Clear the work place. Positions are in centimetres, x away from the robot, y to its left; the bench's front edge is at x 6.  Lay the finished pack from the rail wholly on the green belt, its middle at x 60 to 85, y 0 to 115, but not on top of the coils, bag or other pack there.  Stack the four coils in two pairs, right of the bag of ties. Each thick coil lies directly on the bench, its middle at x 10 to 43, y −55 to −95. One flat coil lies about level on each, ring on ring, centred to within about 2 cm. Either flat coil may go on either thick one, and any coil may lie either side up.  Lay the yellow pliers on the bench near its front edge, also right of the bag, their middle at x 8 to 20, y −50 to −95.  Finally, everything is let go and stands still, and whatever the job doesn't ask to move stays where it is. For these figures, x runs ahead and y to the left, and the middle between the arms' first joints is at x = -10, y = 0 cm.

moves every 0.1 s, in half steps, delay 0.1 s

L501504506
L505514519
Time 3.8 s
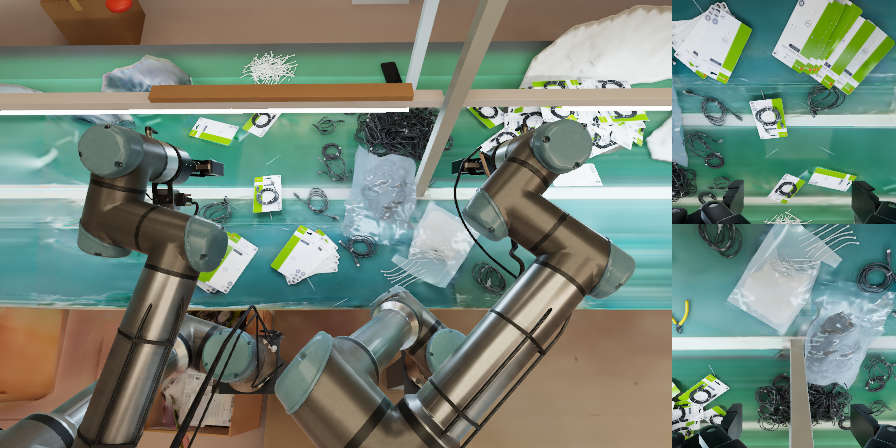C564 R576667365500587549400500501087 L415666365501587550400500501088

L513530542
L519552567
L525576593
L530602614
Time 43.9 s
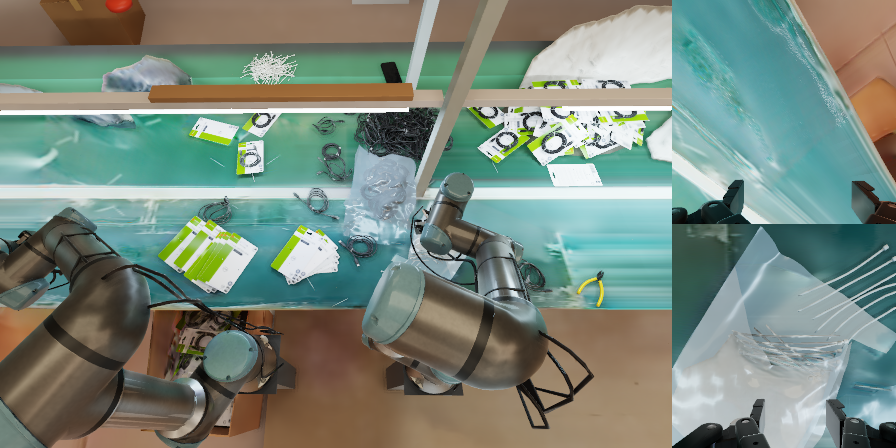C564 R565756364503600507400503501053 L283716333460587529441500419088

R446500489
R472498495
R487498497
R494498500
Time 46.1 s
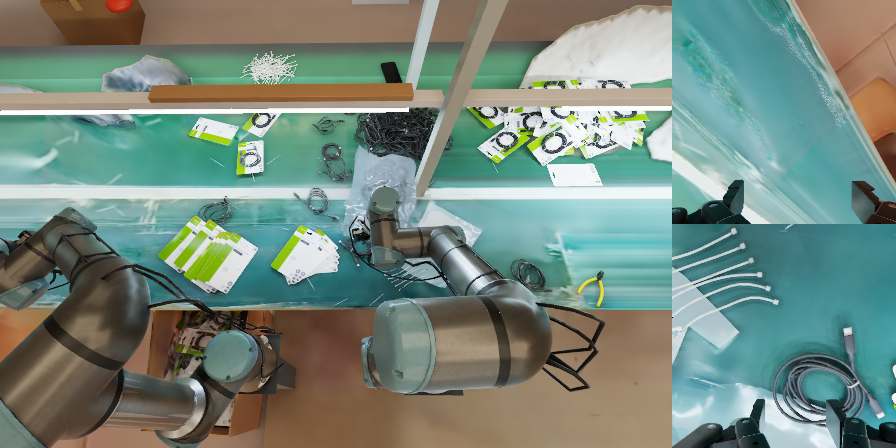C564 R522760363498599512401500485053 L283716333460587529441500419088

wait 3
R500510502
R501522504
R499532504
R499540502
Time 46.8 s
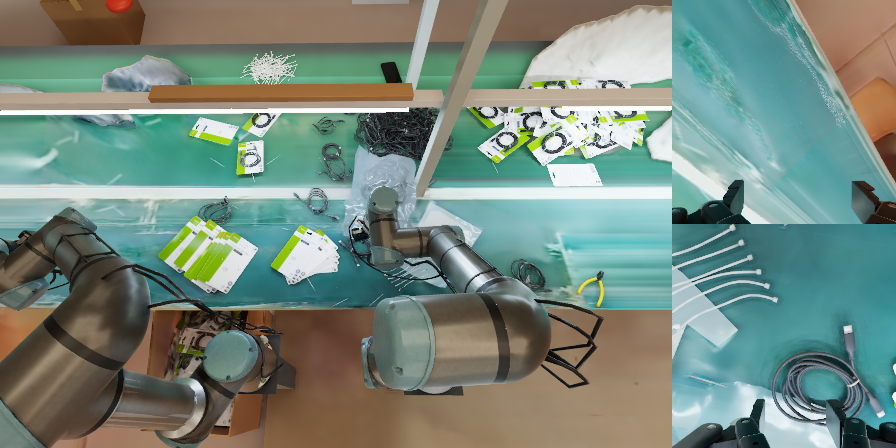C564 R522761364498599512401500485053 L283716333460587529441500419088

R499544502
R498546500
R498548500
R498548499
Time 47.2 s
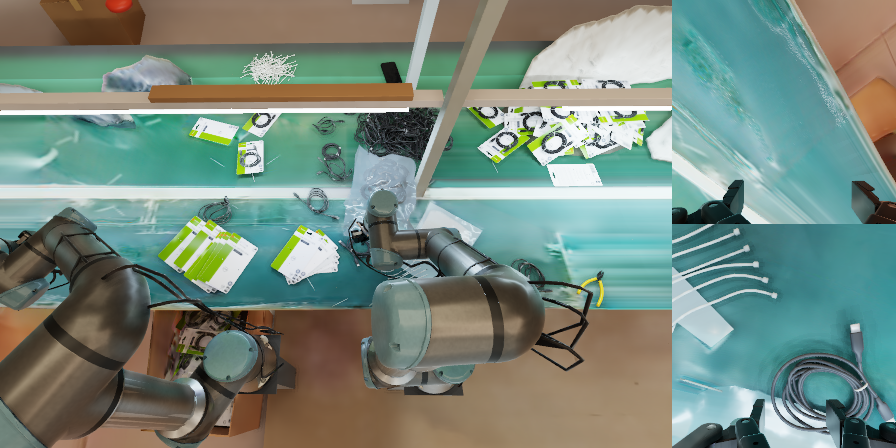C564 R522766365498599512401500485053 L283716333460587529441500419088

R498542499
R500538498
R500528498500500500460
R500520498500500500460
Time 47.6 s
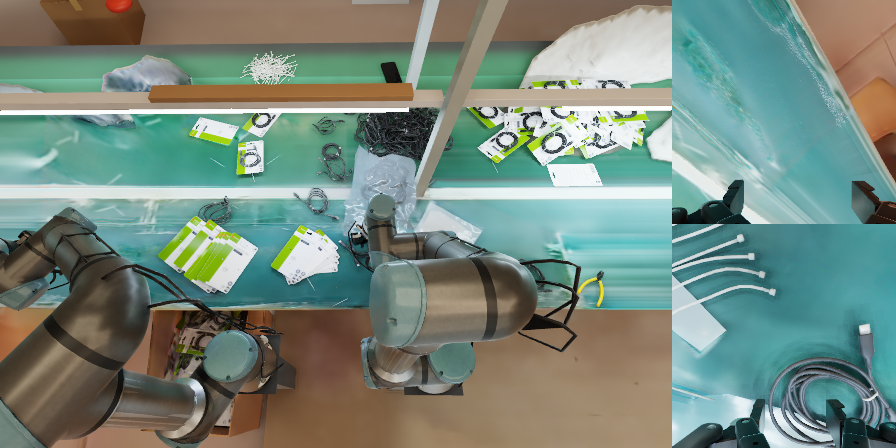C564 R522771365498599512401500485053 L283716333460587529441500419088

R499514496500500500460
R499508496
R499504496498500500460
R499502496498500500473
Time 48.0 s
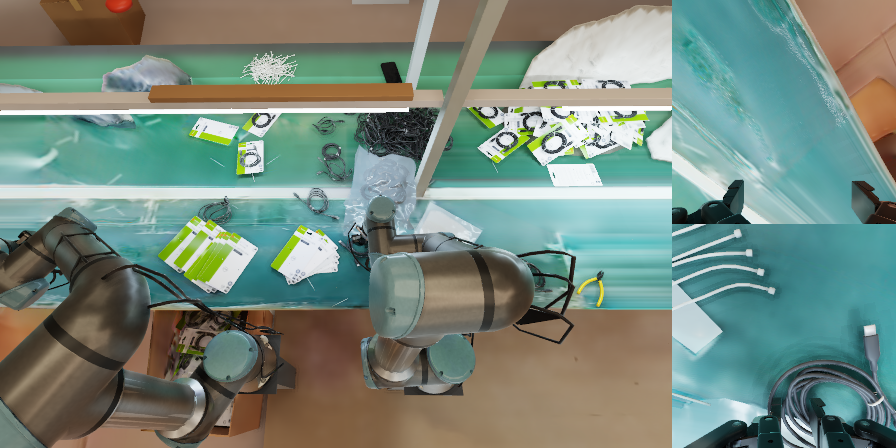C564 R522772365498599513401500485015 L283716333460587529441500419088

R499502496498500500485
R499502496498500500485
R499502496498500500485
hold
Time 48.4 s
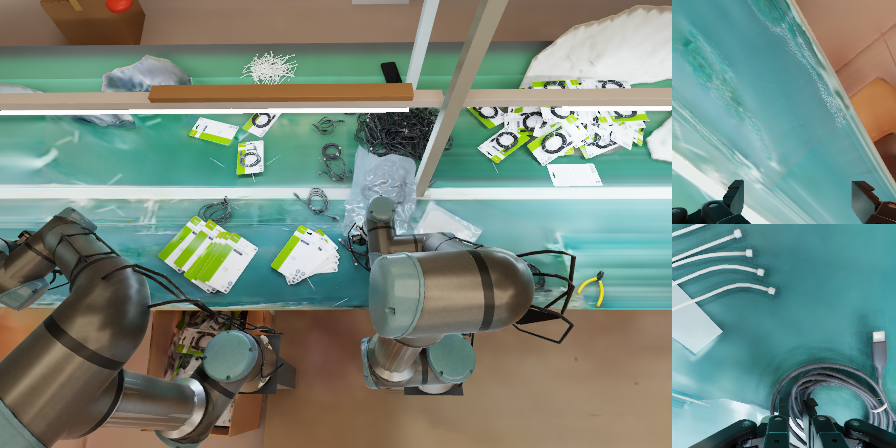C564 R522772365498599512401500485015 L283716333460587529441500419088

R500490498
R500478498
R500468498
R500456502
R500452502
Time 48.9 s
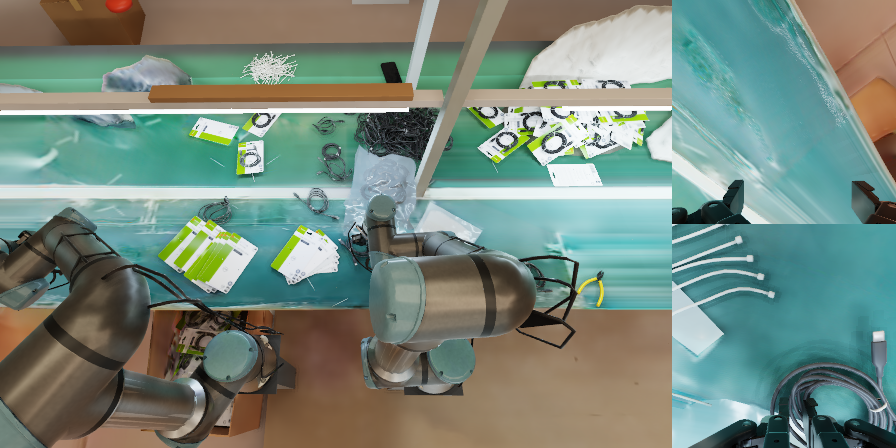C564 R522770364498599511401500485015 L283716333460587529441500419088

R500450502
R500450502
R500448502
R500448500
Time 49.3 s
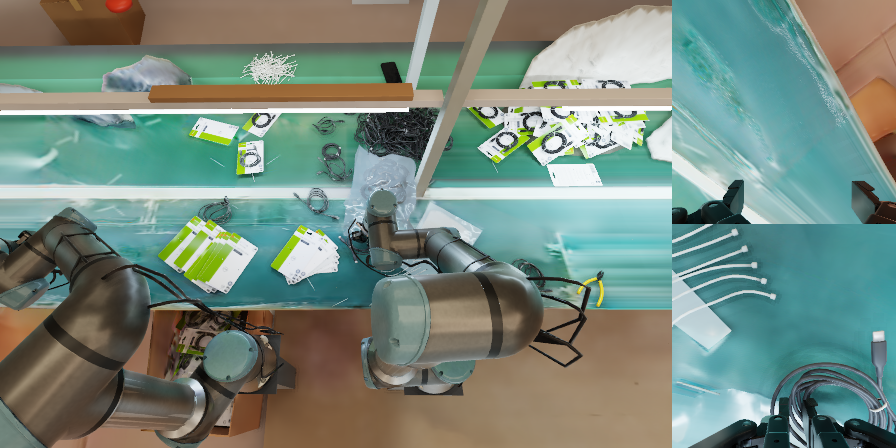C564 R522764364498599511401500485015 L283716333460587529441500419088

R498448500
R498448500
R499448502
R499448502
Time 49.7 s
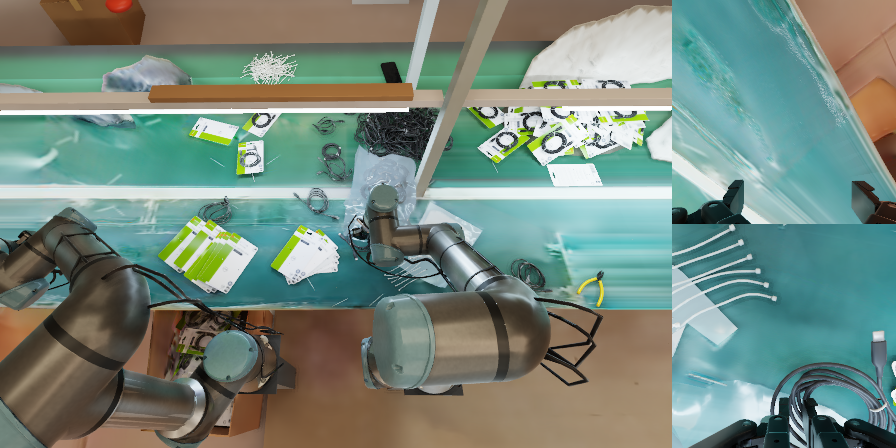C564 R522758364498599511401500485015 L283716333460587529441500419088

R500448502
R500448500
R500448500
R500450500
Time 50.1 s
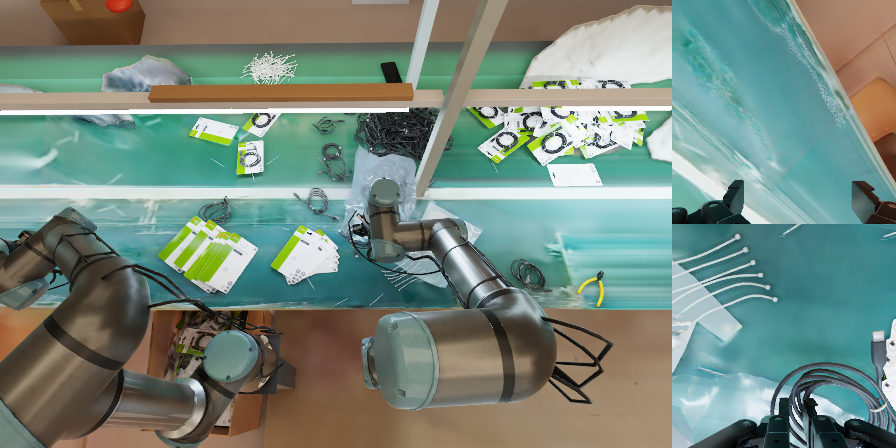C564 R522752364498599511401500485015 L283716333460587529441500419088

R500450502
R500450502
R499448502
R499448502
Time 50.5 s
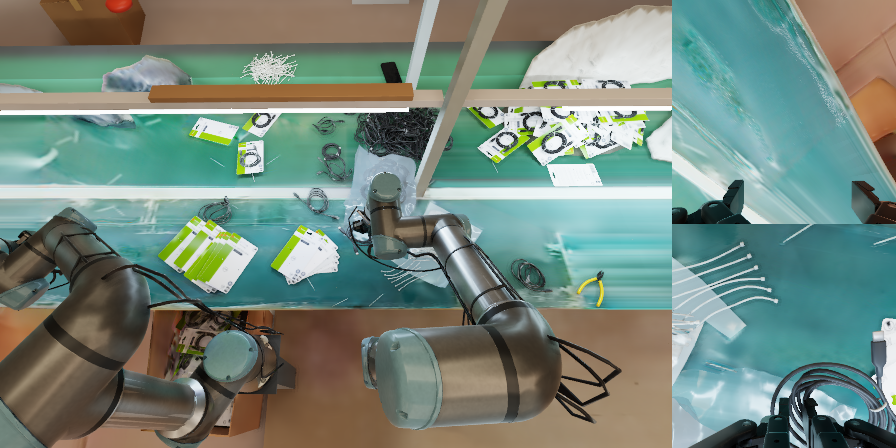C564 R522746364498599511401500485015 L283716333460587529441500419088

R498448500
R500460500
R500472500
R500484500
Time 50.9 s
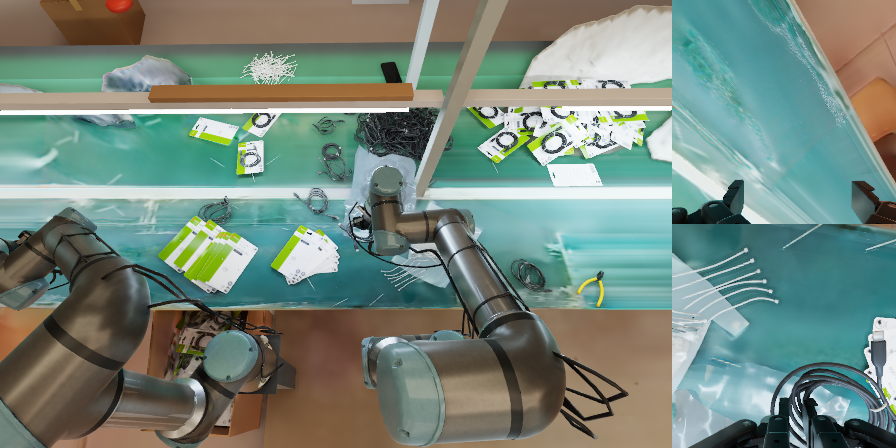C564 R522741364498599511401500485015 L283716333460587529441500419088

R500490500
R500494502
R499496502
hold
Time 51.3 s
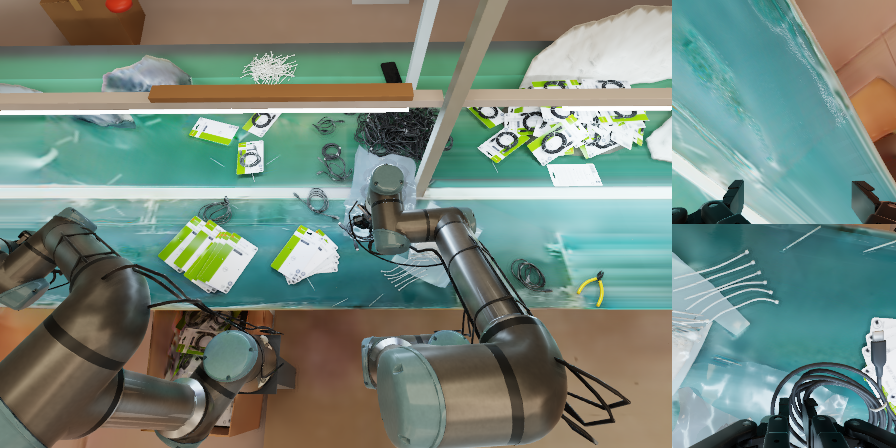C564 R522740364498599511401500485015 L283716333460587529441500419088

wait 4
R507502502500502500490
R527504510500510500490
R559506522500520500490
R601508535500534500490
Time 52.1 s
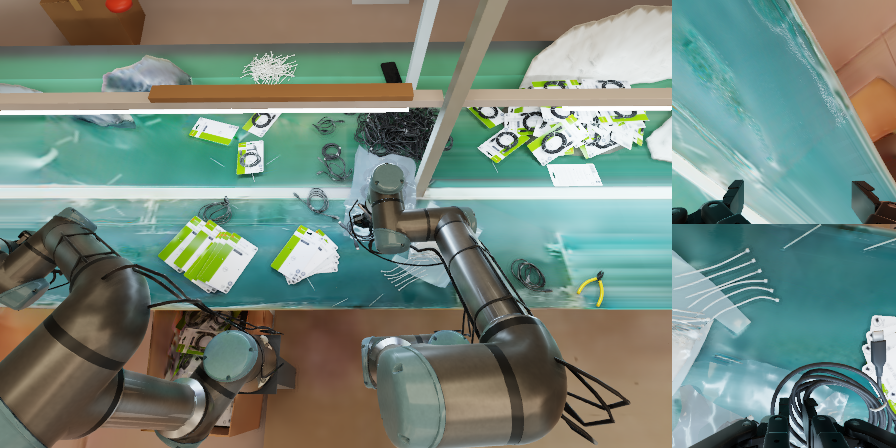C564 R523740366498599512401500487015 L283716333460587529441500419088

R644510542500546500490
R687512546500560500490
R726514541500572500490
R762516528500582500490
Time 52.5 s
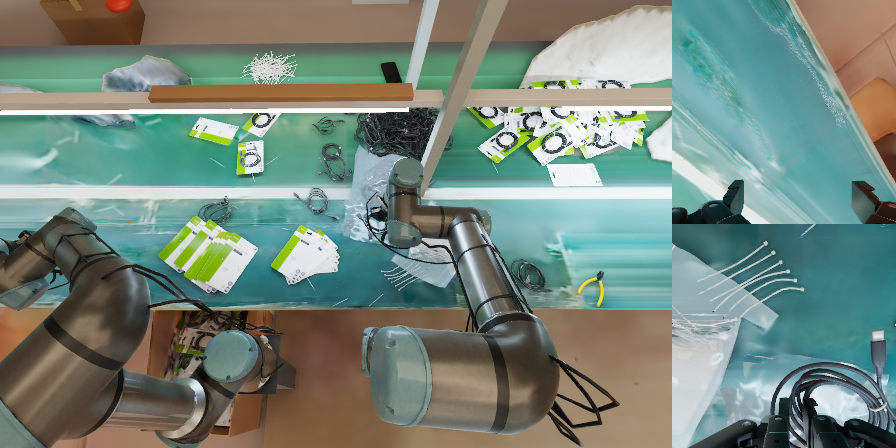C564 R541741371501599512400500507015 L283716333460587529441500419088

R712514515500566500490
R730516497500572500490
R747516476500576500490
R699514473498562499490
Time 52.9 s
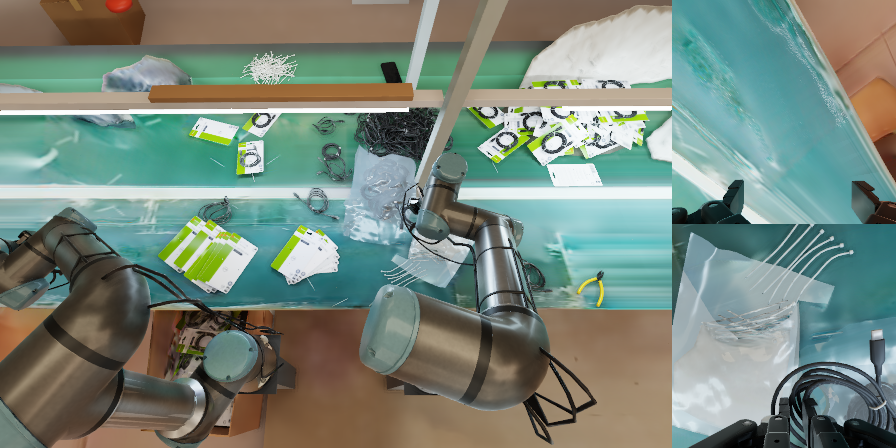C564 R570742373504599512407499537014 L283716333460587529441500419088

R725516452498570500490
R741516426498578500490
R694514435500564500490
R713514410500570500490
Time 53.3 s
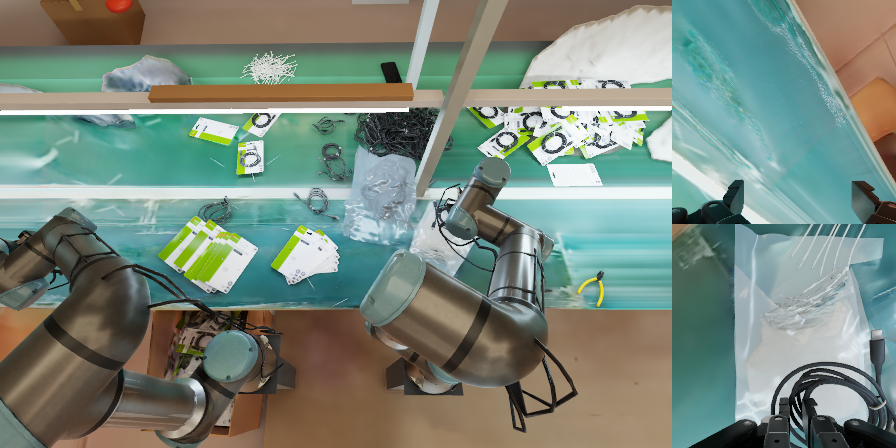C564 R597744368507599509422500563014 L283716333460587529441500419088

R717516384500576500490
R728518357500582500490
R678514380500566500490
R669514365498566500490
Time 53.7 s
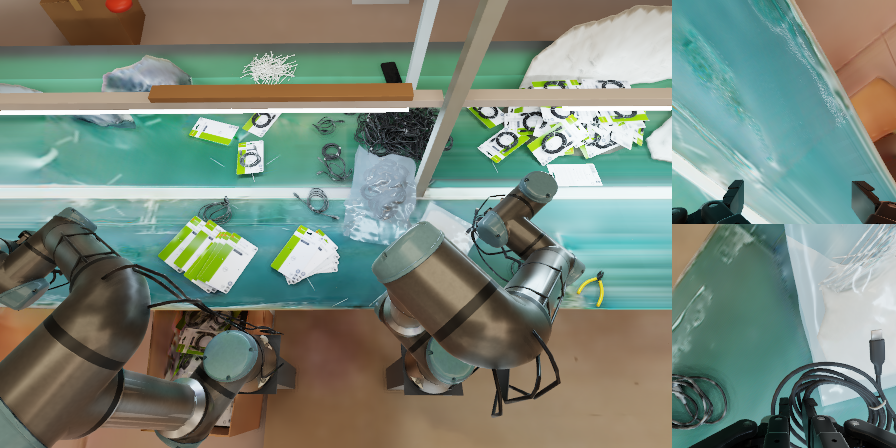C564 R623746355510599507445499584014 L283716333460587529441500419088

R654514357498564500490
R644514349498564500490
R630512352500560500490
R605510369500550500490
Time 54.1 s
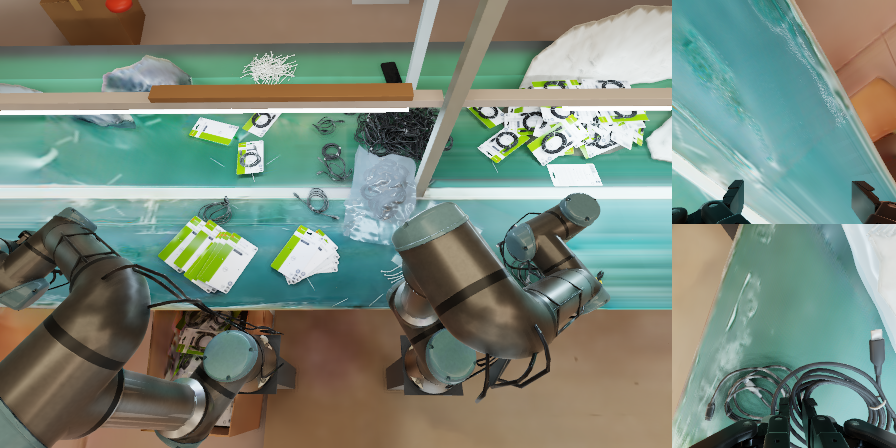C564 R641747338511599504469500595014 L283716333460587529441500419088

R574508399500538500490
R545506433500524500490
R525504459500514500490
R511504479498508500490
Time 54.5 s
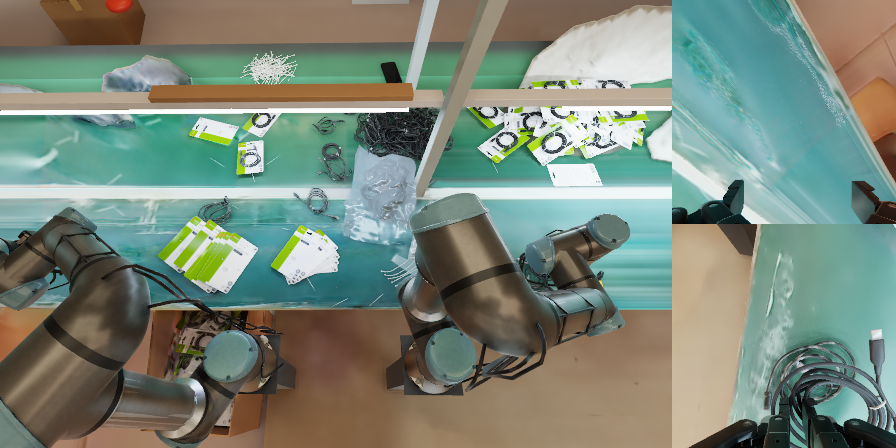C564 R650748327512599502483500599014 L283716333460587529441500419088

R505502488
R502502493
R501502496
hold
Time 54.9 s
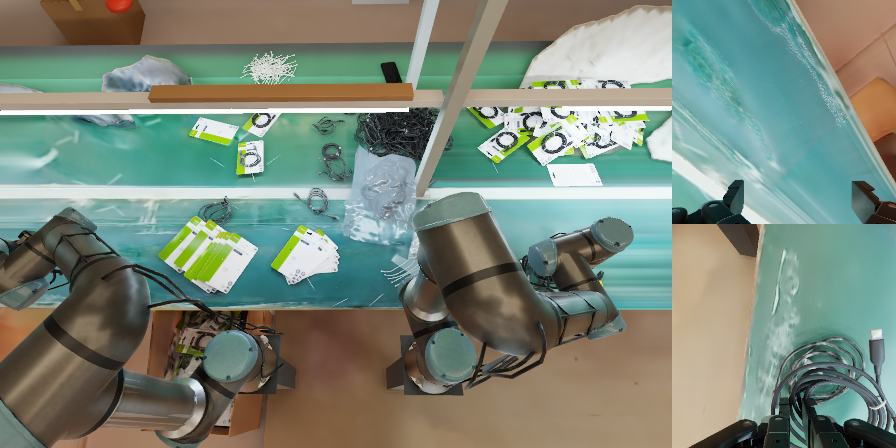C564 R651748326512599502485500599014 L283716333460587529441500419088

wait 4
R500510502
R500522502
R500532502
R498540500
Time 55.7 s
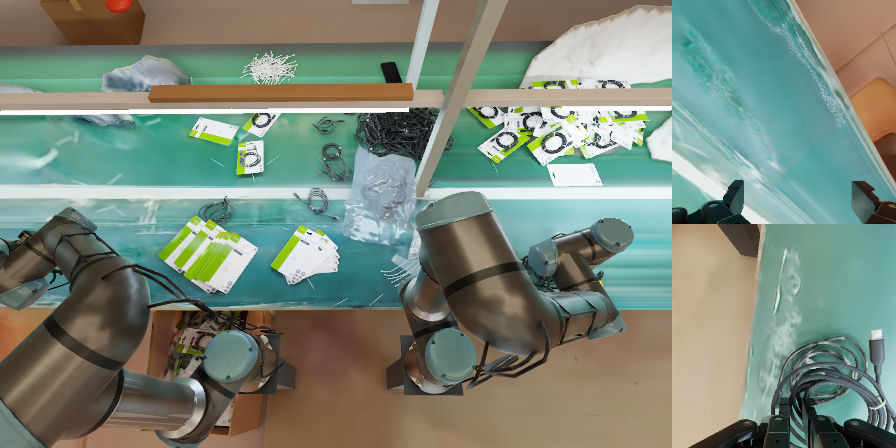C564 R651750326512599501485500599014 L283716333460587529441500419088

R498544500
R498546500
R498546500
R498546500
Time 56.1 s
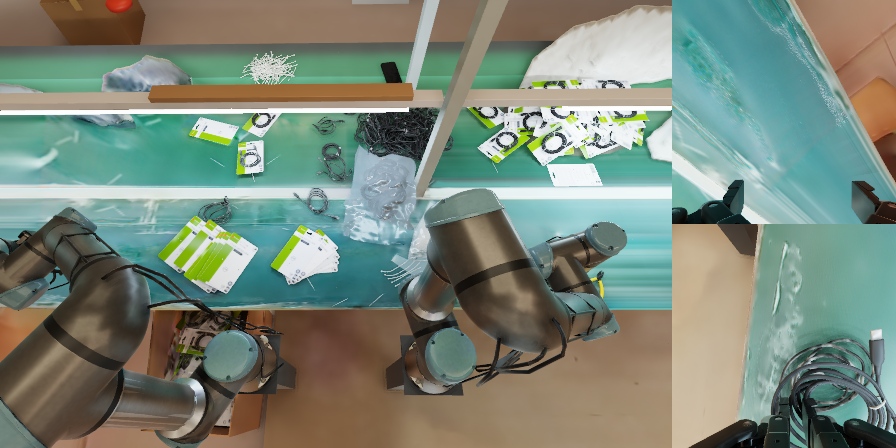C564 R651755326512599501485500599014 L283716333460587529441500419088

R498546500
R498546500
R498546500
R498546500
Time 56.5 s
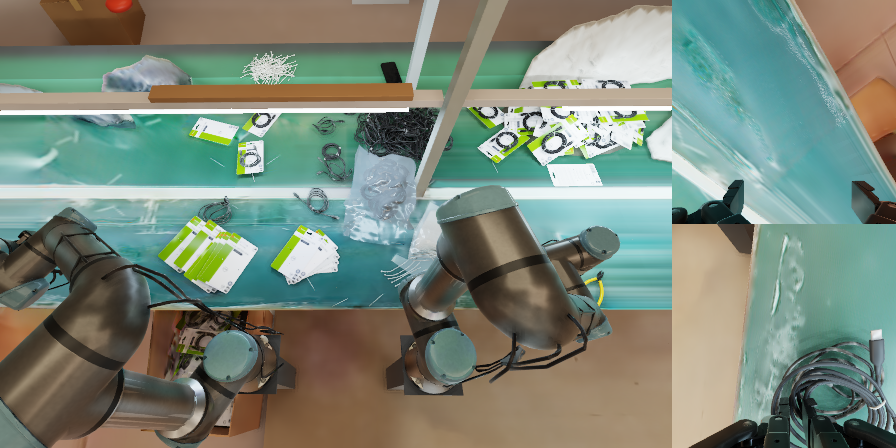C564 R651760326512599501485500599014 L283716333460587529441500419088

R498540500
R498536500
R498526500502500500525
R498518500502500500525
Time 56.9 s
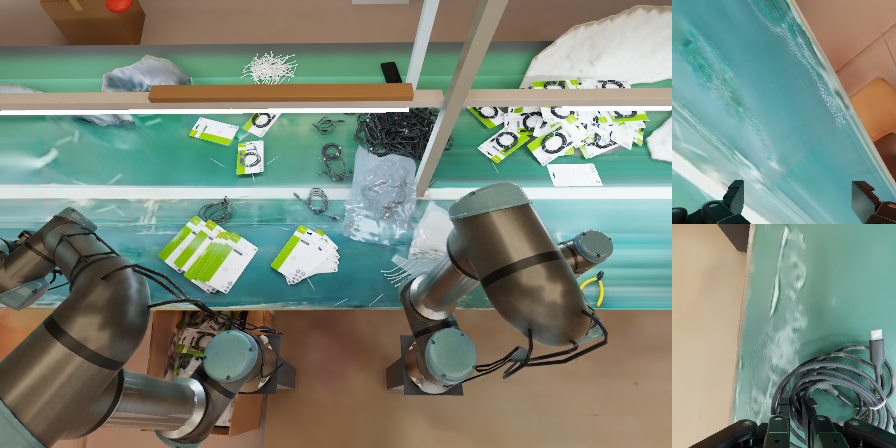C564 R651765326512599501485500599014 L283716333460587529441500419088

R498510500502500500525
R500506502500500500525
R500492502500500500519
R498480500
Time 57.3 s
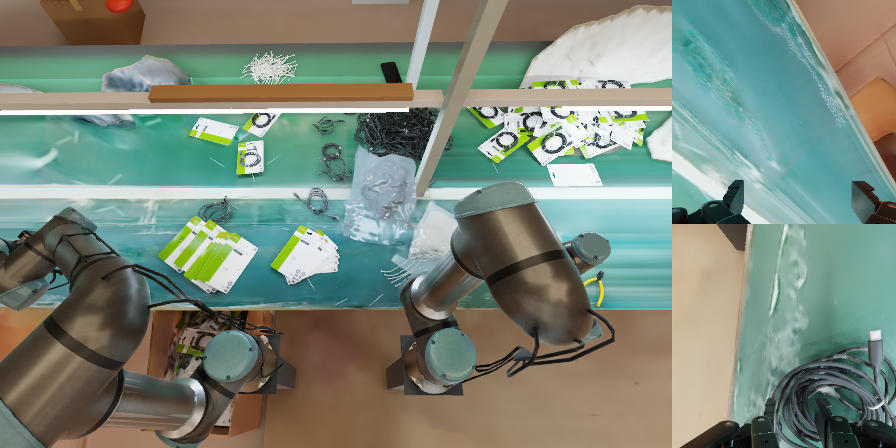C564 R651766326512599502485500599039 L283716333460587529441500419088

R500466500
R500456500
R500452500
R500450500
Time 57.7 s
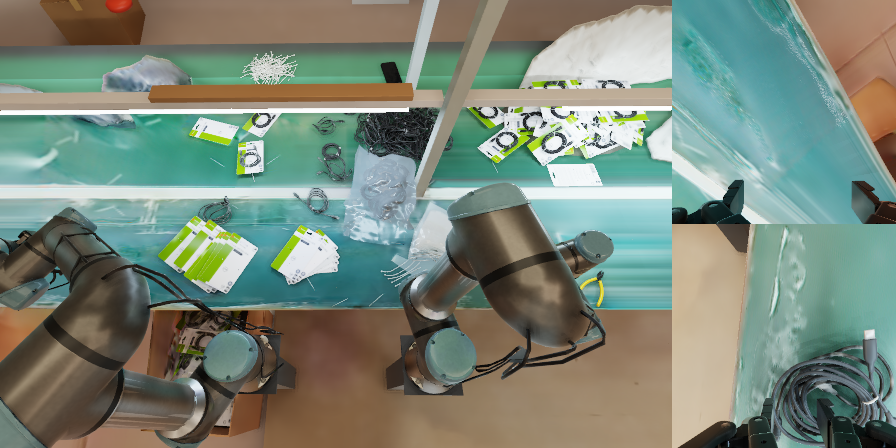C564 R651762326512599502486500599039 L283716333460587529441500419088

R500450500
R500450502
R500462502
R500472502
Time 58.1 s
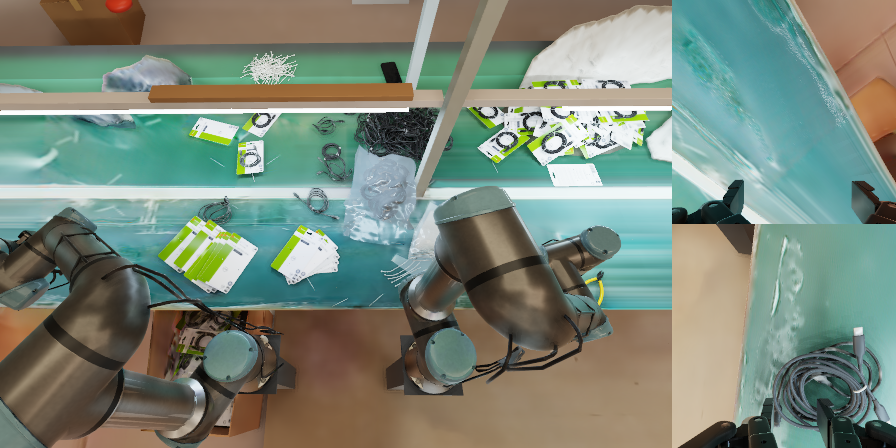C564 R651757326512599502486500599039 L283716333460587529441500419088

R500484500
R500490500
R500494500
R500496500
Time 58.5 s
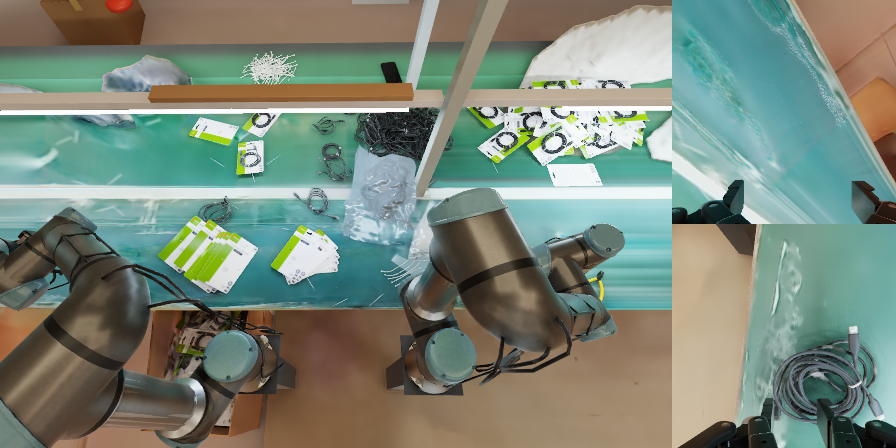C564 R651755326512599502486500599039 L283716333460587529441500419088

hold
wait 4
R498500507500496500500
R488496528500490500500
R476488560502480500500
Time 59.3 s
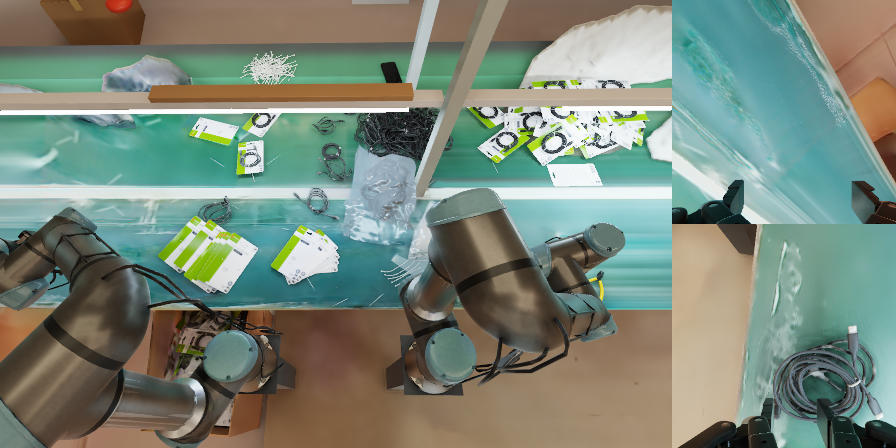C564 R651754326512599502485500599039 L283716333460587529441500419088

R456480597502468500500
R431472637501456498500
R400464671503444497500
R366456700503432497500
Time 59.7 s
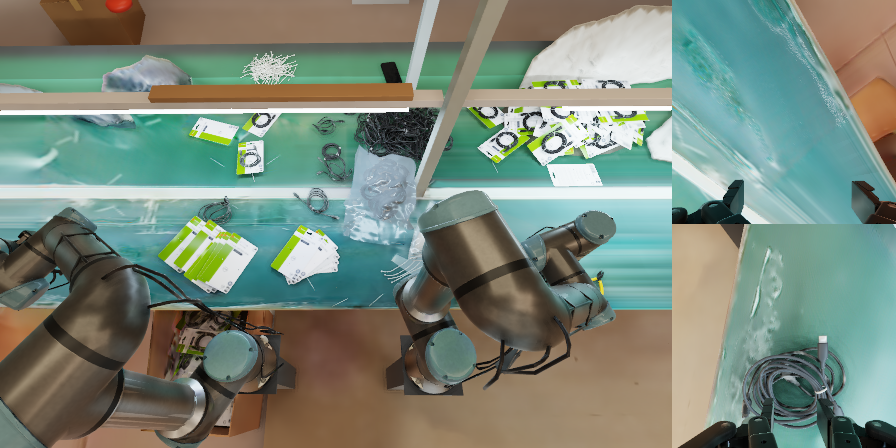C564 R645752339512599504471500596039 L283716333460587529441500419088

R328450720505424497500
R357460671504438499500
R325456675504432499500
R290450676504426499500
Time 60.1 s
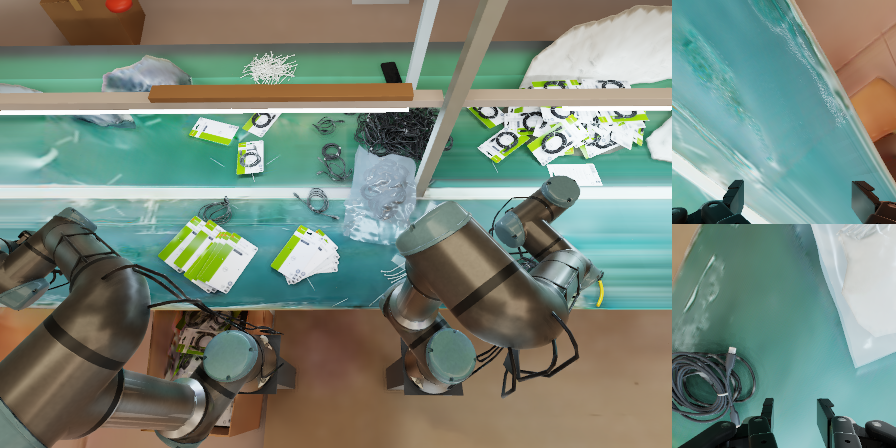C564 R627746363512599509445499583039 L283716333460587529441500419088

R324460636504440499500
R282454643504432499500
R243448636506426499500
R287458604504440499500
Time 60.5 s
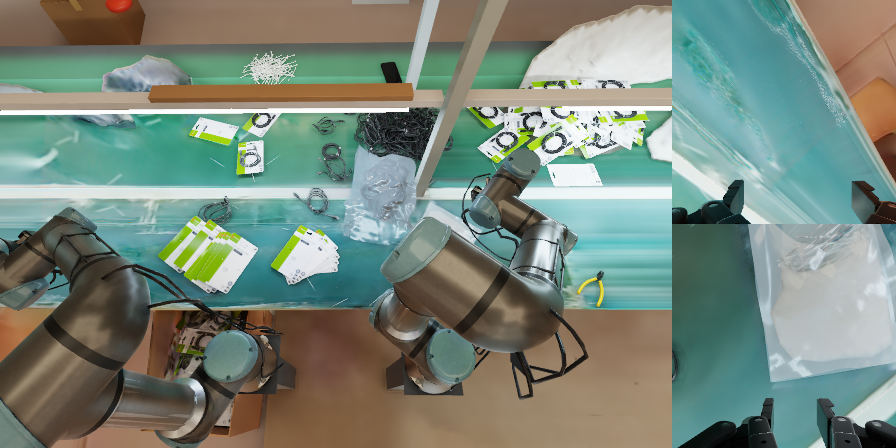C564 R603740381509599514424498565039 L283716333460587529441500419088

R246450598504430499500
R310464566502450501500
R268456560504440501500
R231452546504432501500
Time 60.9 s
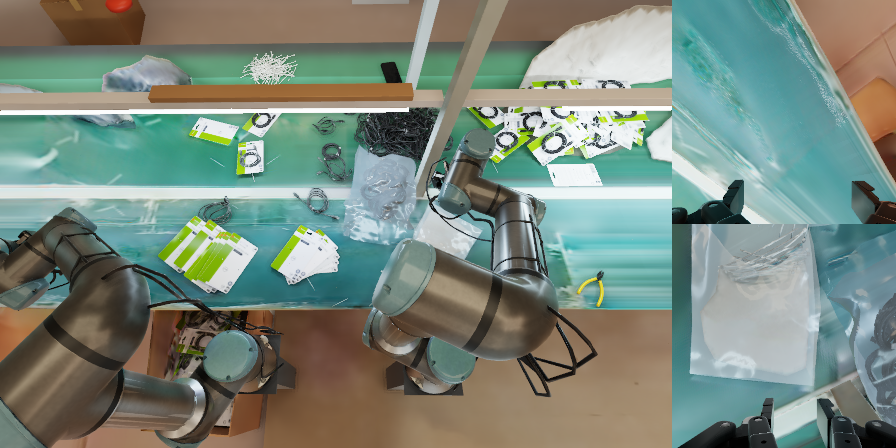C564 R576735392505598517410497543039 L283716333460587529441500419088

R277460533504444501500
R249456517504438501500
R238454497504436501500
R292464492502450501500
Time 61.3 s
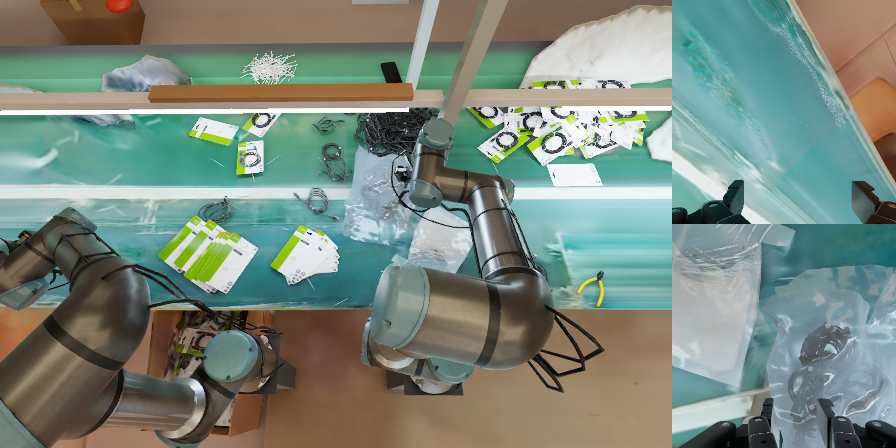C564 R546729396500598520402497518039 L283716333460587529441500419088

R282462478502448501500
R290462466502450501500
R296462458502450501500
R320466456502456501500
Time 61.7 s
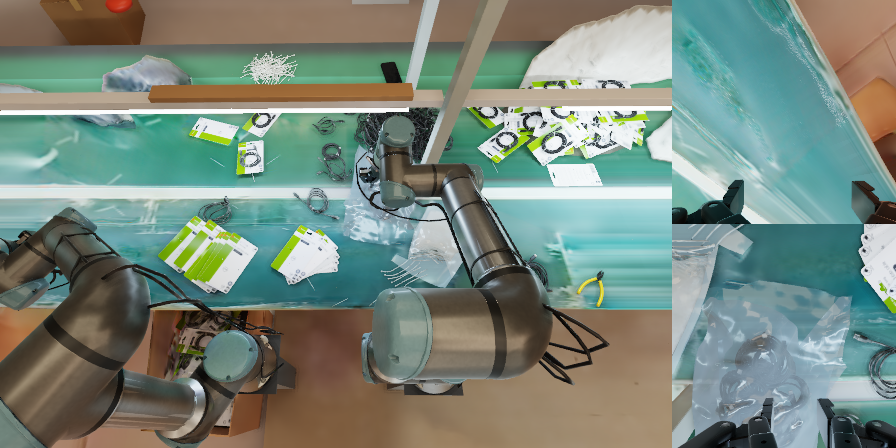C564 R520724394495598521400496496039 L283716333460587529441500419088

R363474462502466501500
R409484473500478502500
R446492482500488500500
R473496490500494500500
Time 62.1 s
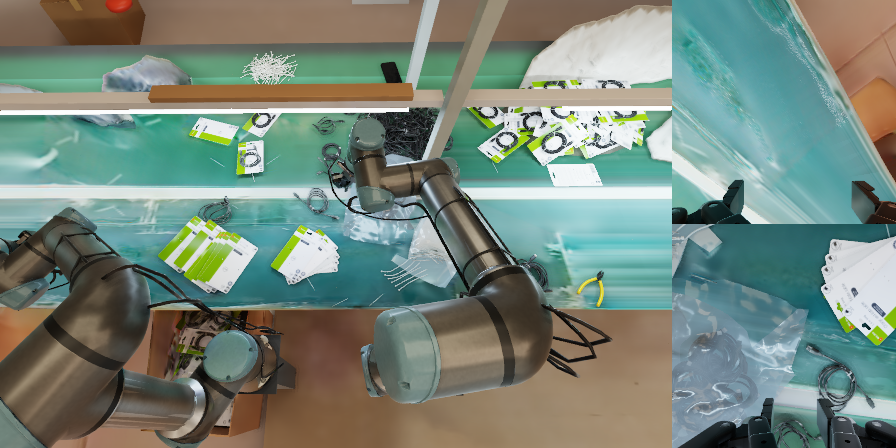C564 R505721389492597521402496482039 L283716333460587529441500419088

R486500495
R493502498
hold
hold
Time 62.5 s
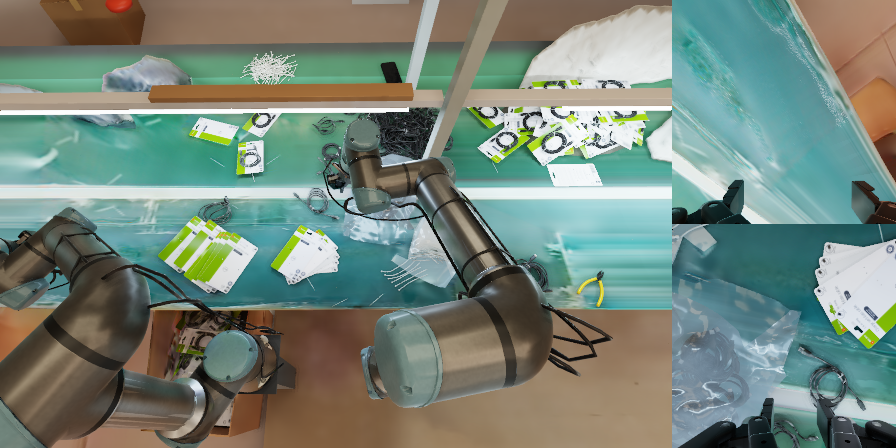C564 R503721389492597521402496481039 L283716333460587529441500419088

hold
R490500509
R460498530500494500500
R412500559500488500500
R349506589501482498500
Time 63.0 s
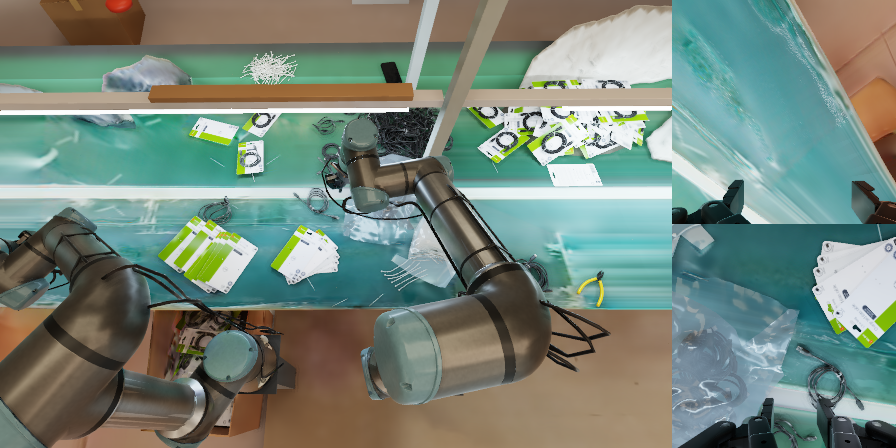C564 R500721391492597521402496480039 L283716333460587529441500419088

R282522610501476498500
R312522588501480498500
R262542588501476498500
R216566575501472498500
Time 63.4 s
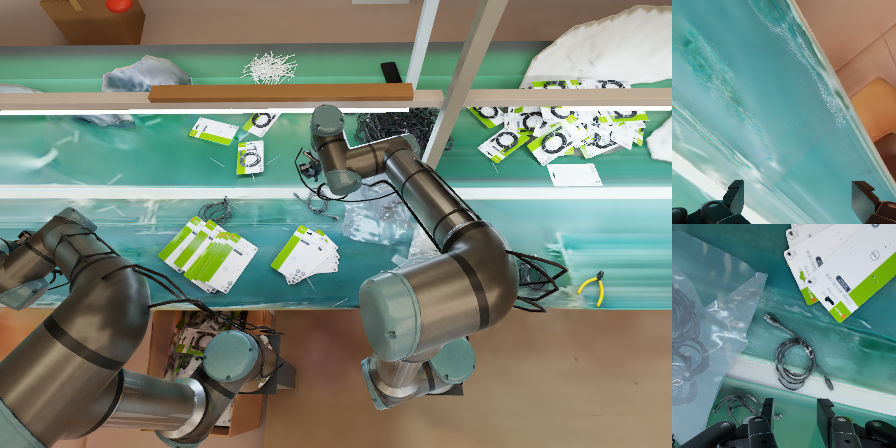C564 R477723403491597521404497471039 L283716333460587529441500419088

R263558557501478498500
R219584539501474498500
R290568519501482498500
R251590502501478498500
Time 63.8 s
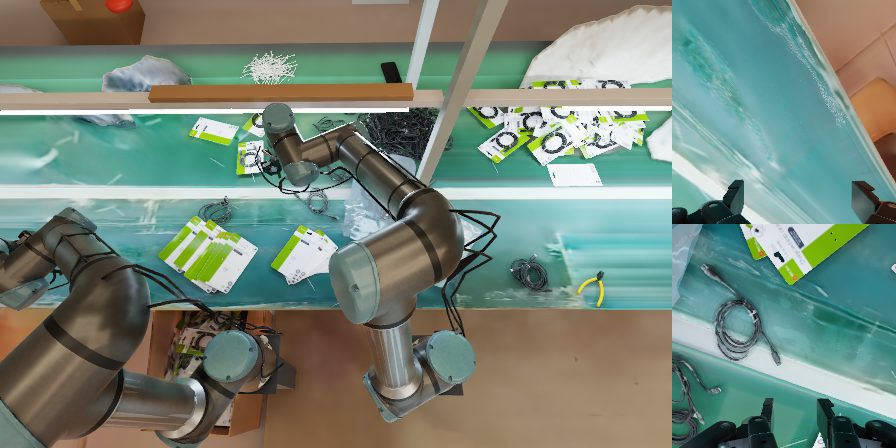C564 R446731410490597520408498462039 L283716333460587529441500419088

R313572495502484500500
R278592477502482500500
R267606459502480500500
R311586462502484500500
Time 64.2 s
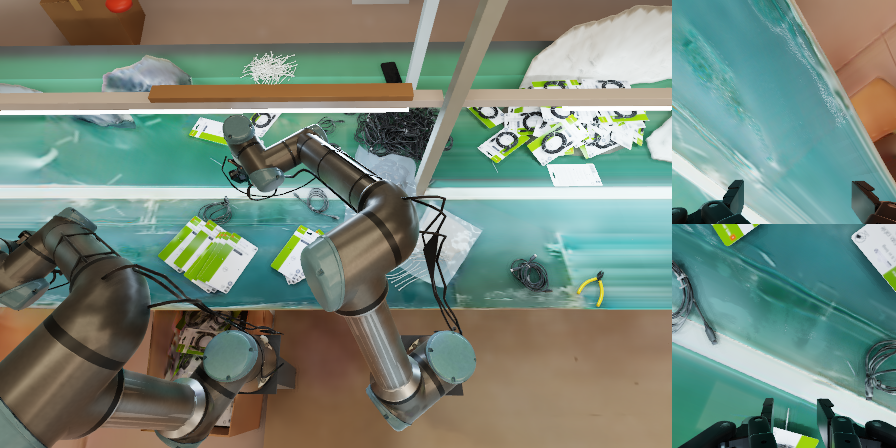C564 R420741409489597520411499455039 L283716333460587529441500419088

R322586456502484500500
R364570459502488500500
R406550470502492500500
R441532480
